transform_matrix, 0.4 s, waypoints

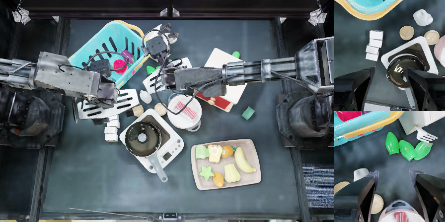R 129 33 107, 45 27 -85, 50 -86 0, 45. L -25 154 158, 0 -1 -100, 26 -97 1, 48. Camera -187 16 799, 27 -1 -96, 0 -100 1
right matrix: 0.735 0.505 0.452 0.129 0.430 -0.863 0.265 0.033 0.524 -0.001 -0.852 0.107; gripper: 0.045
left matrix: 0.967 0.256 0.003 -0.025 0.256 -0.967 -0.012 0.154 0.000 0.013 -1.000 0.158; gripper: 0.048

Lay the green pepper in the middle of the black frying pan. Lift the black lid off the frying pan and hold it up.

right matrix: 0.737 0.501 0.453 0.165 0.432 -0.865 0.254 0.053 0.520 0.009 -0.854 0.036; gripper: 0.044
left matrix: 0.967 0.254 0.004 -0.069 0.254 -0.967 -0.008 0.093 0.002 0.009 -1.000 0.127
